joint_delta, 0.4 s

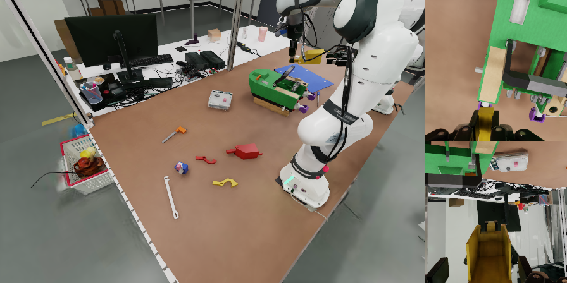R joints 104 -2 -23 -128 -100 126 -54, 261 78 384, 86 43 -26, -45 89 1, 78. L joints -29 3 -8 -103 -13 99 -60, 403 156 342, -23 -12 -97, 45 -89 0, 16. Camera -50 1170 752, 47 -48 -74, -66 -75 7

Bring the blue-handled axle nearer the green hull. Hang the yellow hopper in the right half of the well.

R486543486534476528520501 L500500500500500500500484
